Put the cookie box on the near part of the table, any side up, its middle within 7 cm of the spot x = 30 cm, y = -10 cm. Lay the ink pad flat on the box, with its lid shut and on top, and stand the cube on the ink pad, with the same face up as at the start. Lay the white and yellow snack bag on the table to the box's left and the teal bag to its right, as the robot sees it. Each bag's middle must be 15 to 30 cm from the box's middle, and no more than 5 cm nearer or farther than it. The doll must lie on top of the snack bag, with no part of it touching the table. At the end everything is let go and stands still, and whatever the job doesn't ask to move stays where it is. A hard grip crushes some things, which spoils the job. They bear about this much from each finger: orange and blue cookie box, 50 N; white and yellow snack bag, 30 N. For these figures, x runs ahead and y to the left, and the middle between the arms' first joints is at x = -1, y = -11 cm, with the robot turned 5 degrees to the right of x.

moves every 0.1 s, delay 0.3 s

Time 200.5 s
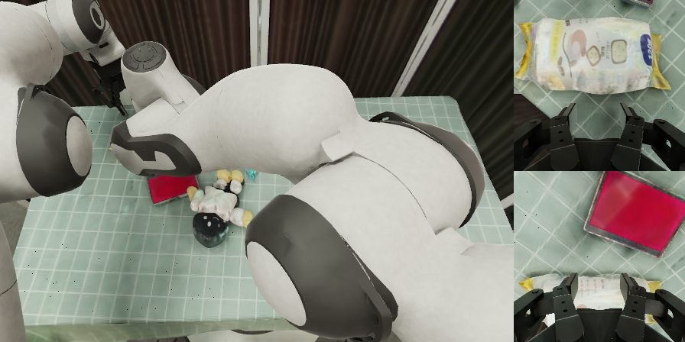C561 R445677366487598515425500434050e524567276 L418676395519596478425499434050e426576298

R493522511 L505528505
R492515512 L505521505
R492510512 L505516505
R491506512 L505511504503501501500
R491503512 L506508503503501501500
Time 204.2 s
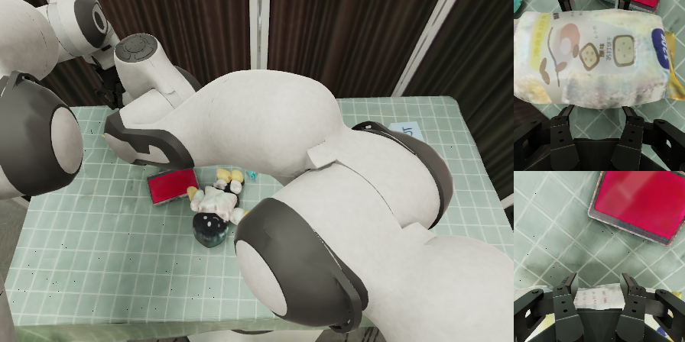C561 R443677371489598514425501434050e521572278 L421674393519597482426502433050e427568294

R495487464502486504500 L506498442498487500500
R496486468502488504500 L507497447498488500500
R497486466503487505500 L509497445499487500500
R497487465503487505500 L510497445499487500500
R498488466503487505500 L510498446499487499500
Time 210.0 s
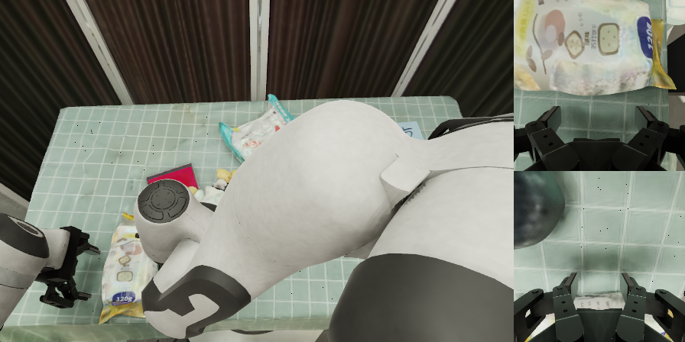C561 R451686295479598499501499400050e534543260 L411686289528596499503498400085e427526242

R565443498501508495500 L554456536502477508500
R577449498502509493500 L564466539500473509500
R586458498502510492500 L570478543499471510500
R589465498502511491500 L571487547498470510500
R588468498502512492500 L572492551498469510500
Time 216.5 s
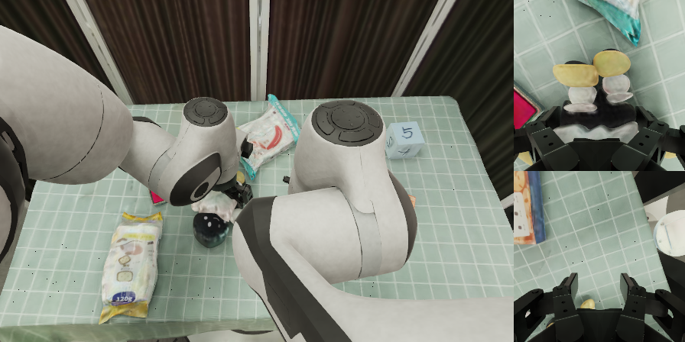C561 R522651300500600500464500407050e546525203 L480688334500600499592500460085e441539270

L499498500
L499499499
L499499498
L499499498
L499499498
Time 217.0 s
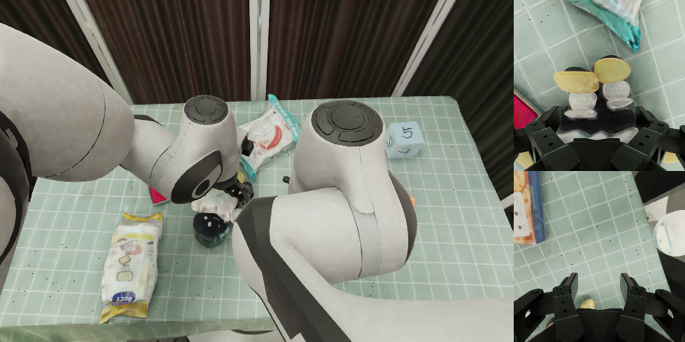C561 R522651300500600500464500407050e546525203 L481688335500600500592500460085e441539270

L499499498
L499499498
L499499498
L499499498
L499499498
L499499499
hold
L499498499500501500475
L500498499500501500475
L500498499500501500477
L499499499500500500490
L498501499500500500490
L498501499500500500490
hold
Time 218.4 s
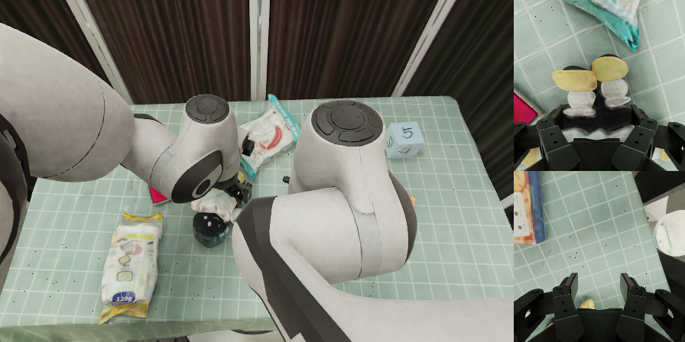C561 R522651300500600500464500407050e546525203 L481687335500600500591500460070e441539270

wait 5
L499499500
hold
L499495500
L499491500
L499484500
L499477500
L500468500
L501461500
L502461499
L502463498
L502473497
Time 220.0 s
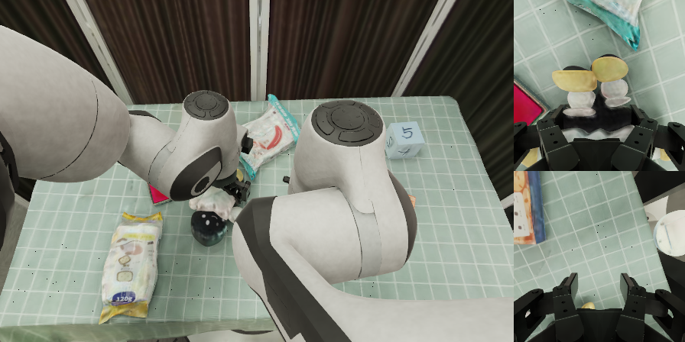C561 R522651300500600500464500407050e546525203 L480684335499600500592501460070e441537267

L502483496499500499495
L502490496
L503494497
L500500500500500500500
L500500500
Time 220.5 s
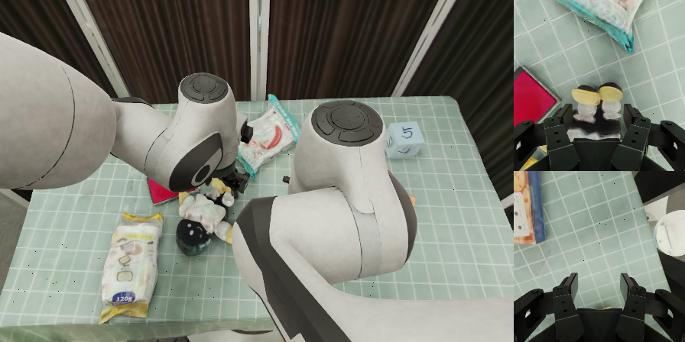C561 R522651300500600500464500407050e546525203 L480675336498600501592502460060e441533261

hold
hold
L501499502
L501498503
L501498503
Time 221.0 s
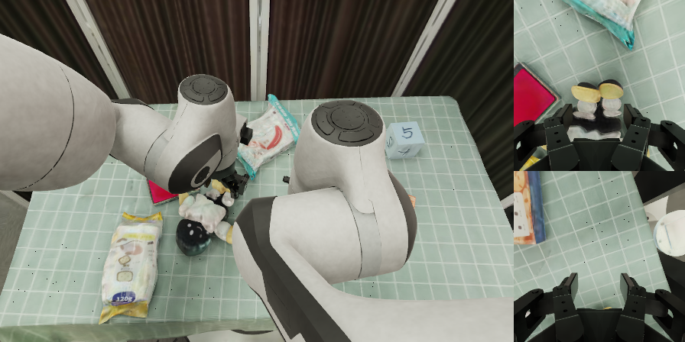C561 R522651300500600500464500407050e546525203 L479676335497600500592502460060e441533260

L500491502501501500525
L500484501501502500525
L497479496500506499524
L494477490499509499512
L490482483499513499500
L487488478499515499500
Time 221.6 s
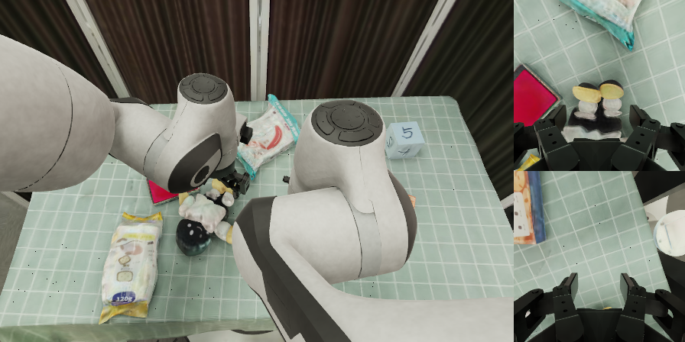C561 R522651301500600500464500407050e546525203 L479674335497600501591503459079e441533259

L488497478498513499500
L491503481498510498500
L496503487499506498500
L501502493500503498500
L503500496
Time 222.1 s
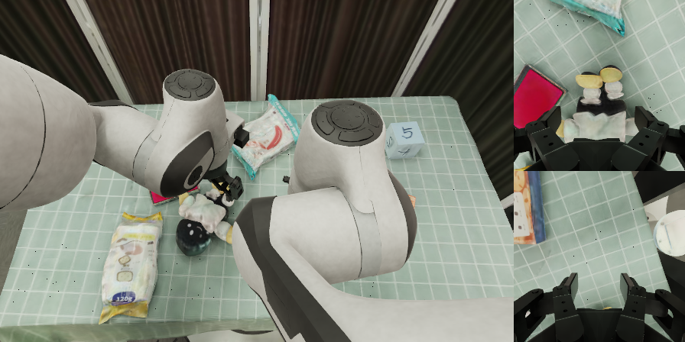C561 R522651301500600500464500407050e546525203 L476670331498600500583502445085e440530253

L504499498
L504498498
L503498499
L502499498
L500499499
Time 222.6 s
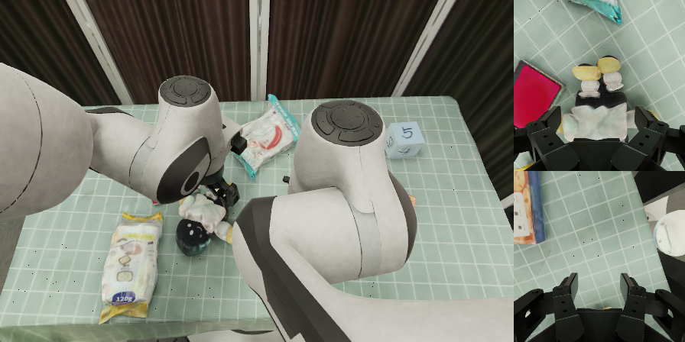C561 R522651301500600500464500407050e546525203 L475671329498600500581501442085e440529252

L500499499
hold
hold
hold
hold
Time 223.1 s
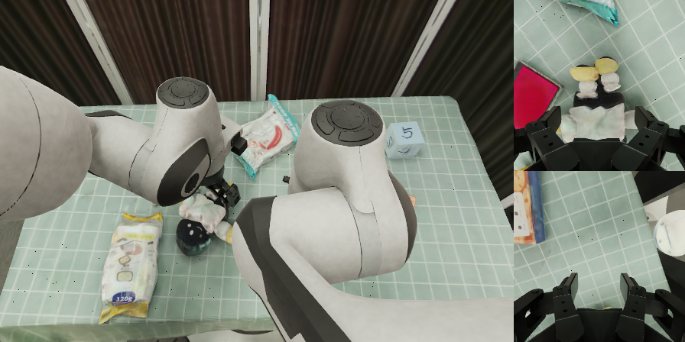C561 R522651301500600500464500407050e546525203 L475671329500600500581500441085e440529252

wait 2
L501504502
L502508505
L503517506
L503525506
L503535505
L503543504
L504545502
L504543500
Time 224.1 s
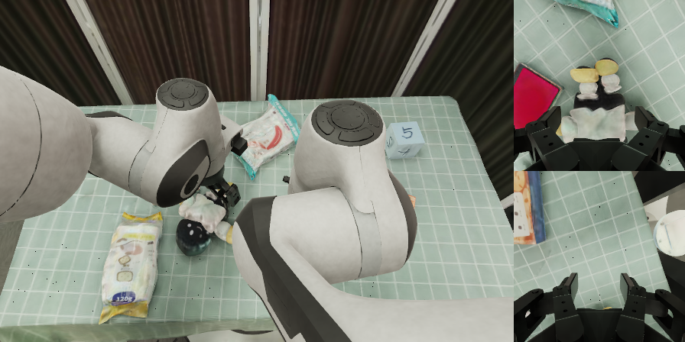C561 R522651301500600500464500407050e546525203 L475672329500600501581501441085e440529253

L504536500
L503529500
L503521502
L503515504
L504512504
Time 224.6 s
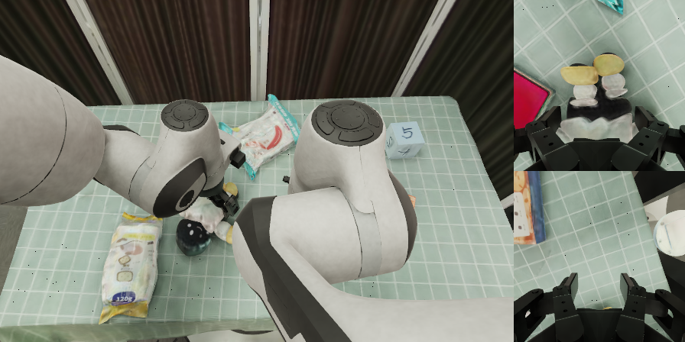C561 R522651301500600500464500407050e546525203 L475683328501600500581500441085e439533261

L504511505
L504511504
L503511504
L504510504
L504509504
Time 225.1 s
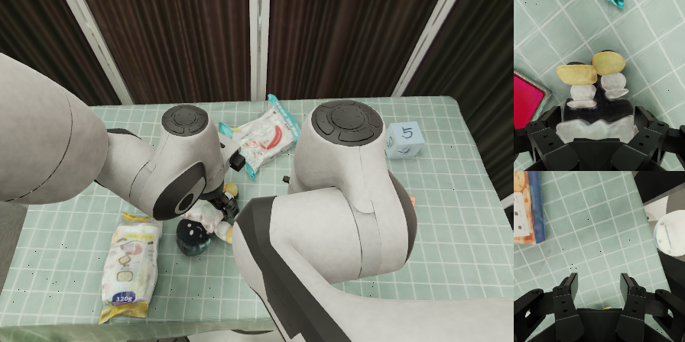C561 R522651301500600500464500407050e546525203 L474684328501600500581500441085e439535263

L503506504
L502503503
L500500502
L499498501
L498497500
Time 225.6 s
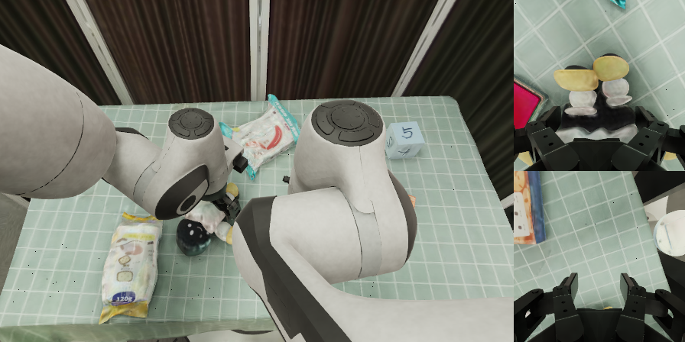C561 R522651301500600500464500407050e546525203 L475687328500600500581500441085e440536266

L498497499
L498497499
L498497499
L498497499
L498497499
L498497499
L498497499
L498497499
L498497499
L498497499
L498498498
L498499497
L499500497
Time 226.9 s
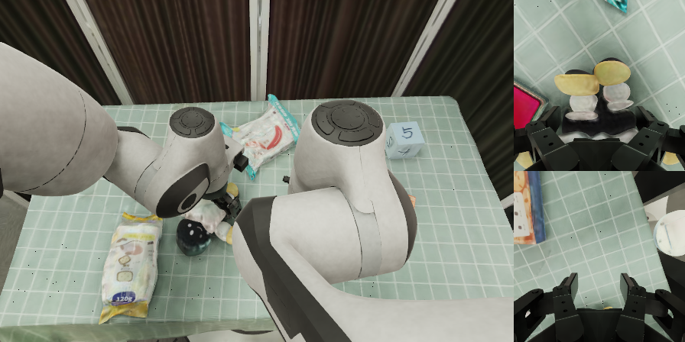C561 R522651301500600500464500407050e546525203 L476688329500600500581500441085e440537267

L499500498
hold
L500500500499501500475
L500500500500501500475
L500500500500501500477
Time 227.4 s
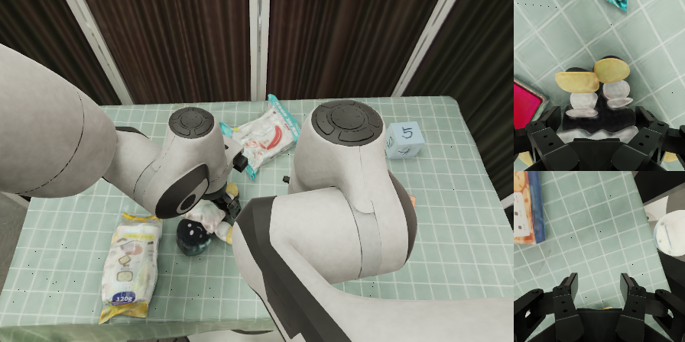C561 R522651301500600500464500407050e546525203 L475687329500600500581501441085e440536266

L500501499499501500491
L500503499499500500491
L500502500499500500491
L501502500
L501502500
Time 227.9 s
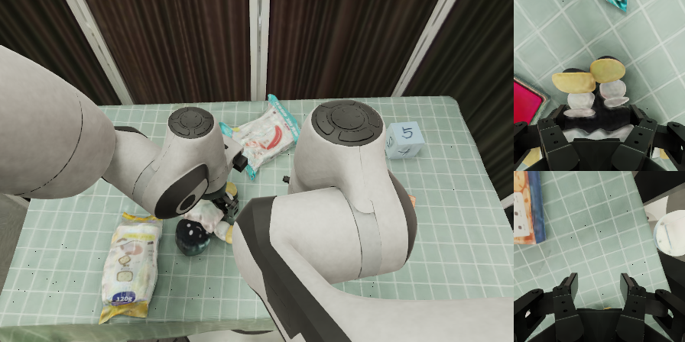C561 R522651301500600500464500407050e546525203 L475687329499600501581501441069e440536265

L501502500
L501502500
L501502500
L501502500
L501501500
L501500501
L501497501
L501493501
L501486501
L501478502
L501469502
L500462503
L499460502
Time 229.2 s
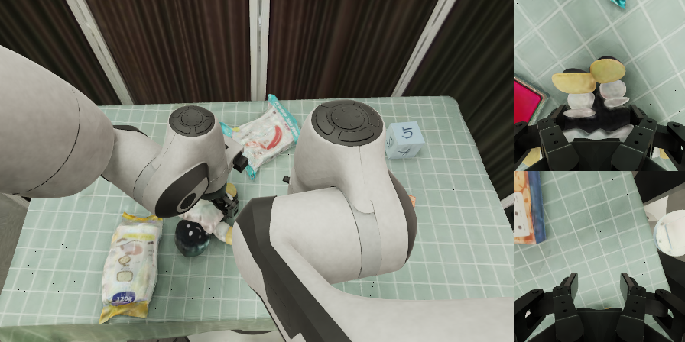C561 R522651301500600500464500407050e546525203 L475686328499600499581500441069e439536265

L498462501
L498472500
L497481498
L497489497
L498493496
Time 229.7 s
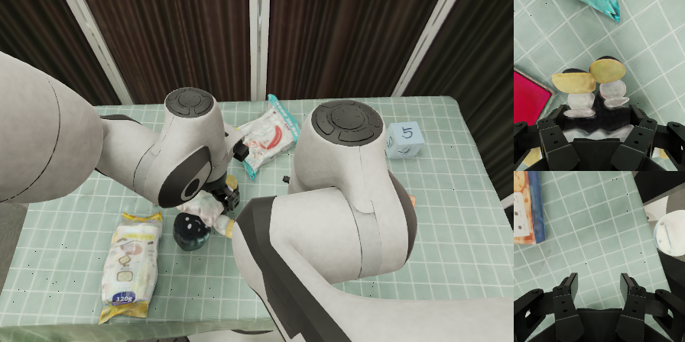C561 R522651301500600500464500407050e546525203 L476677329499600498581500441069e439532259

L498493496
L499493497
L499493498
L499493499
L499495499
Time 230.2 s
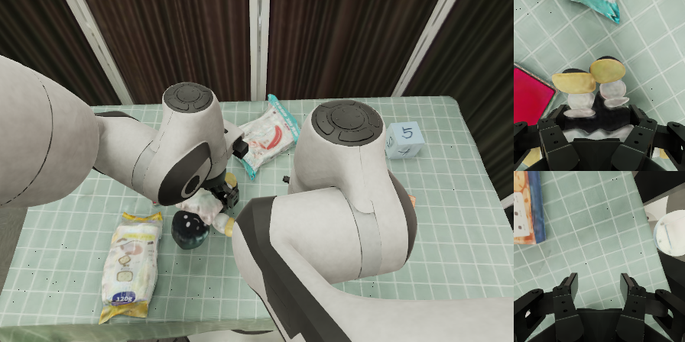C561 R522651301500600500464500407050e546525203 L476675329499600498581500441069e439531256

L500497499
hold
L502502501
L502502501
L502502502
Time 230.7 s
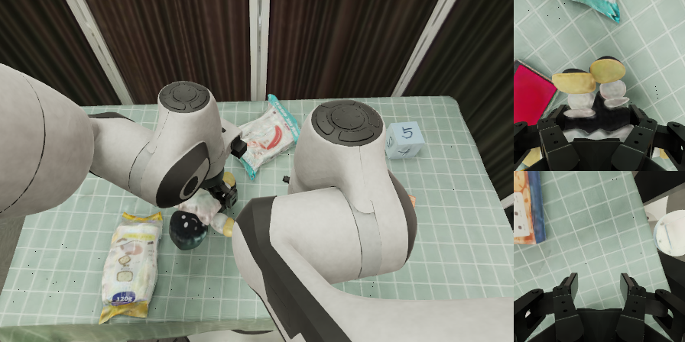C561 R522651301500600500464500407050e546525203 L475673328499600500581501441069e440530253

L502502502
L502503502
L502503501
L502503501
L501503501
L501503501
L501503501
L501503501
L501503501
L501502501
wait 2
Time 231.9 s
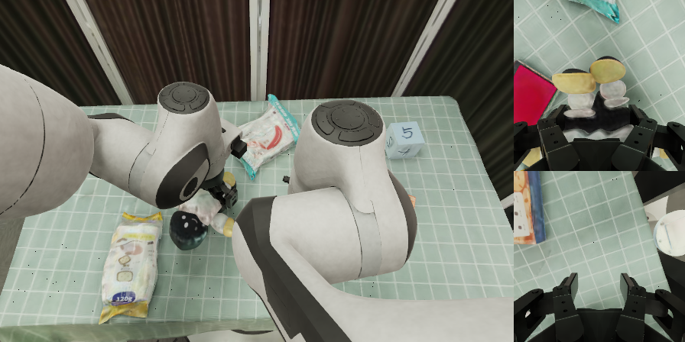C561 R522651301500600500464500407050e546525203 L475673328499600500581501441069e440530253

L500499502
L500499502
L499494501
L498490500
L491484496500498500490
L482479491500496500490
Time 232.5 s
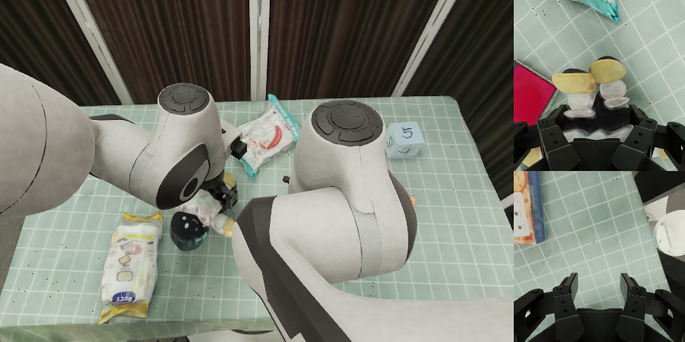C561 R522651301500600500464500407050e546525203 L475674328500600500581500441069e440530254

L468477483500493501490
L455476476500491503490
L458479475500492504490
L455482471500491504490
L454485469500490504490
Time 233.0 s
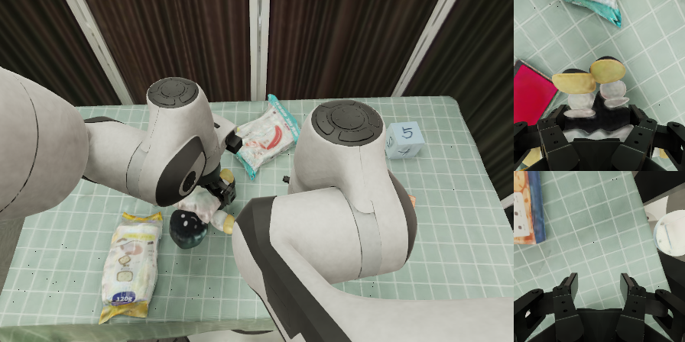C561 R522651301500600500464500407050e546525203 L473671329503600500583497445069e440529251

L452488468500490503490
L449490466500490503490
L447491466500489503490
L448492466501489503490
L448495466501488503490
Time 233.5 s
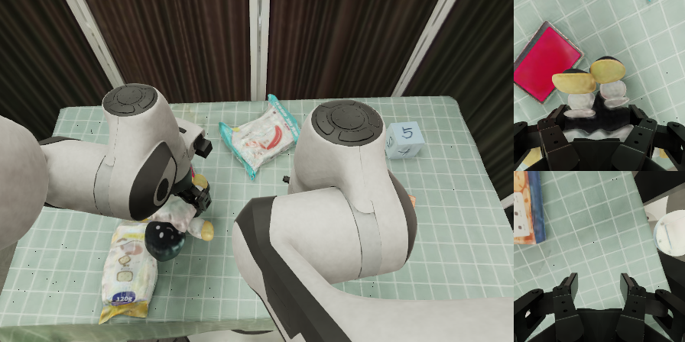C561 R522651301500600500464500407050e546525203 L460668322502600500589498455069e440526241

L449498467501488502490
L457499471502490502490
L463503474502492502490
L469505477502493502490
L473506479501494502490
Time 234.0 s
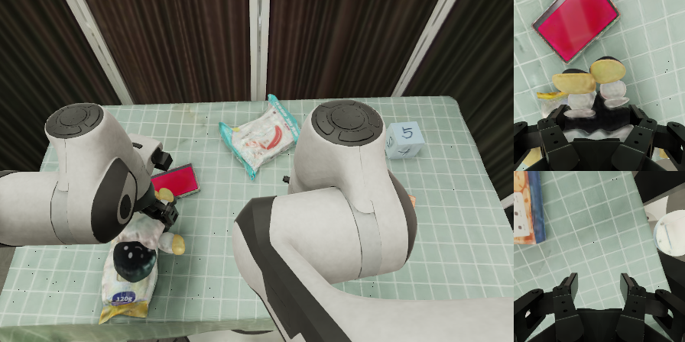C561 R522651301500600500464500407050e546525203 L444668313502600498595498468069e440524232

L479503483501495502490
L483504486501496502490
L486505489501497502490
L488507489
L488508490
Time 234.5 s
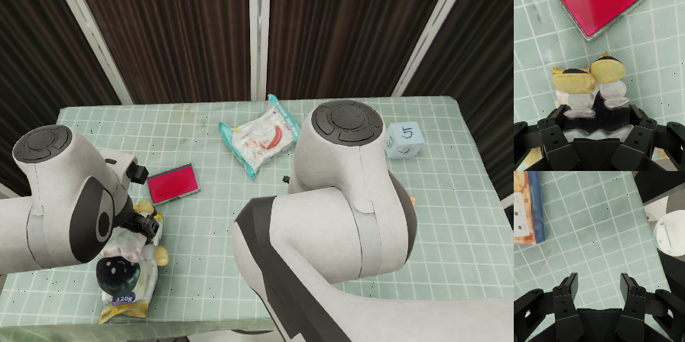C561 R522651301500600500464500407050e546525203 L435672308501600499597499475069e439524231

L490509490
L491511492
L492512492499499501490
L493513493
L494511494
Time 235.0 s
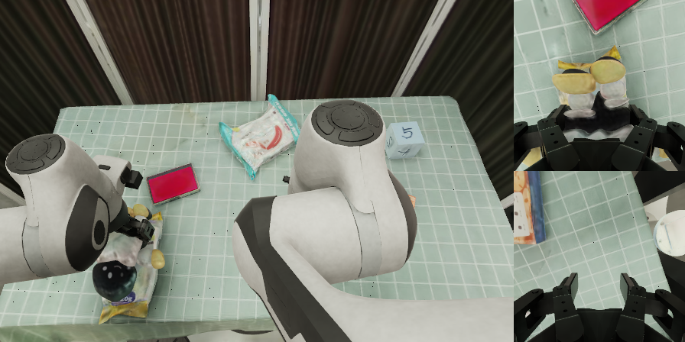C561 R522651301500600500464500407050e546525203 L432673306501600501597500477069e439524231

L494509494
L495506495
L495505495
L495504495
L495504495
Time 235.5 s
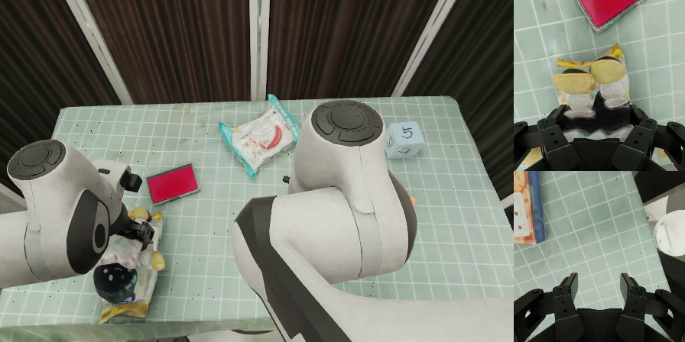C561 R522651301500600500464500407050e546525203 L432675306501600500598499478069e438524234

L495504495
L497504495
L500504495
L501503496
L502502496
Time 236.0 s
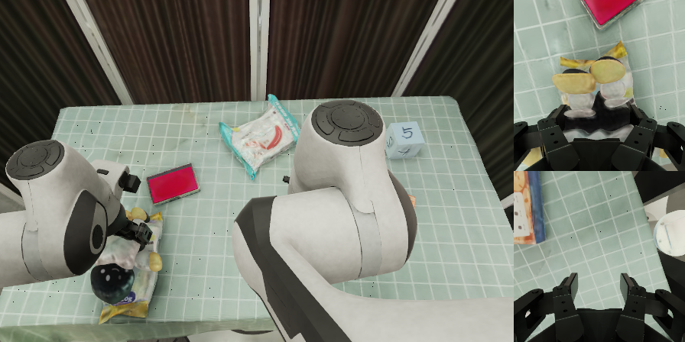C561 R522651301500600500464500407050e546525203 L430676306500600500597500477069e437524234

L502502496
R503501501 L502499496500499500516
R506501502 L503497496500499500516
R512502503 L503497496500499500516
R516504503500500501500 L503496497500499500508
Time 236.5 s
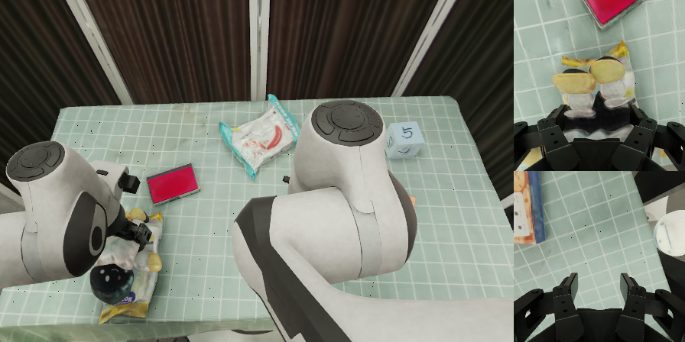C561 R522651301500600500464500407050e547525203 L430676305500600500597500477069e437524235

R522506504 L503491498
R527508504 L504487497
R532509505501499501500 L504480497
R536510506 L505473497
R541511508 L505462498
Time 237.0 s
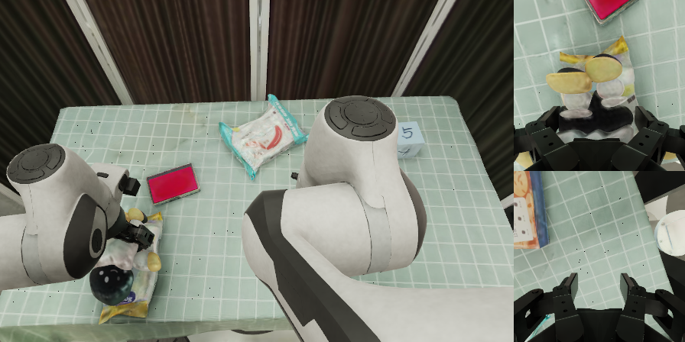C561 R526651302499600500462499407050e547525204 L430676304500600500597500478085e437524234

R544512509502499501500 L506453499
R546513509503499502500 L512447502502503499500
R547513509503499502500 L518445504502505499500
R547514509503498501500 L535449509503513498500
R547513509502498501500 L550454512503520497500
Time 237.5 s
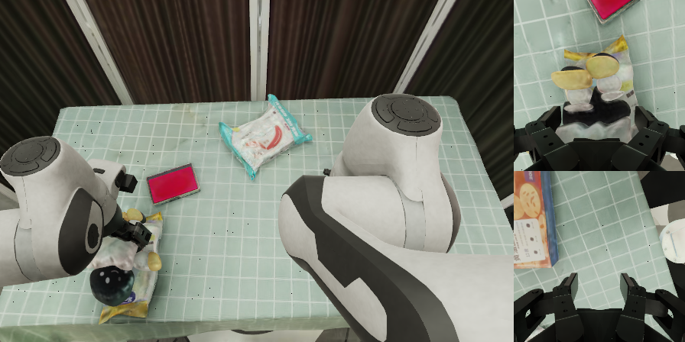C561 R538653304497600499462498408050e549524207 L430671304499600498598501478085e440524228

R546513509502498501500 L569464517503529496500
R546512510502499501500 L582472520503534495500
R546511511503499501500 L591480522502538495500
R545511513503499502500 L594486523501539495500
R545510514503498502500 L595492525499539494500
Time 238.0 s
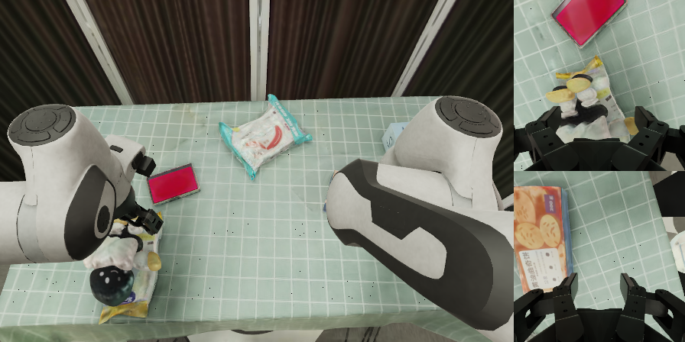C561 R554657307494600501462498408050e552524213 L441659309497600502591504459085e443524217

R545510514502498502500 L595496528498539494500
R545511515502498501500 L594498530498540494500
R545511515502498501500 L593499532498540494500
R544512514503498501500 L593499532498541495500
R543513514503499501500 L593498532499541495500
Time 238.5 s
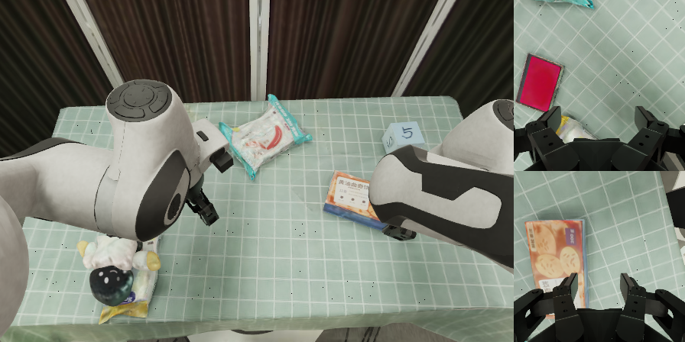C561 R570660310491600502462498408050e557524220 L472655318501600506562504422085e444524223

R540513513503499501500 L593498532498541496500
R536513513 L593497531498541496500
R532513512502498501500 L591501529497540497500
R528513512502498501500 L590505529497540497500
R524513511503499501500 L579516525497535497500
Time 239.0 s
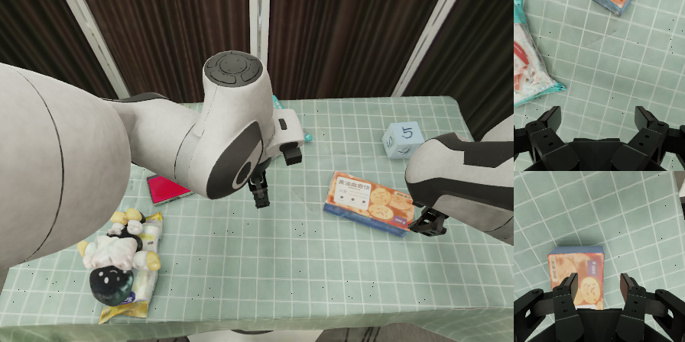C561 R585664313489599503462498408050e563525229 L503656329508600504517503402085e446528245

R522513511503499501500 L570524522497531498500
R517512509503499501500 L552532516497523499500
R513512509503499501500 L538534512497517500500
R509510508503500501500 L524527508498511501500
R506508508503500501500 L515518507500508501500
